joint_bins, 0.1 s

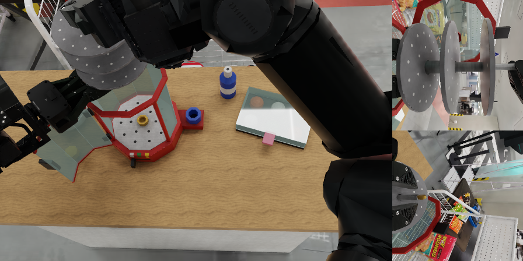R joints -79 -33 39 -102 -113 70 -43, 558 4 462, 64 58 -50, 67 -74 0, 25. L joints -35 47 -48 -112 55 6 -1, 562 3 295, 67 -74 -5, -74 -67 -1, 12. Camera 151 -204 851, 43 8 -90, 1 -100 -9

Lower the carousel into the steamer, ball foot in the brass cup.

129 128 127 126 129 127 129 0 128 128 128 128 128 128 128 0
